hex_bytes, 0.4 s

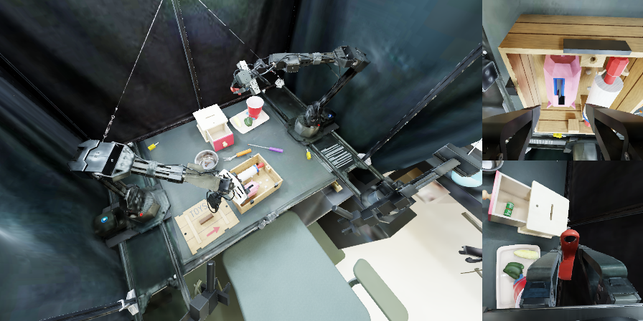R -36 560 744, -74 66 9, -49 -63 61, 22. L 10 718 309, 42 86 29, -59 2 80, 51. Camera 837, 0 85 52, 100 0 0

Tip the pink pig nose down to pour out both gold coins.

8557A27E076F8956E7FF58167EC82081580B82F2C9
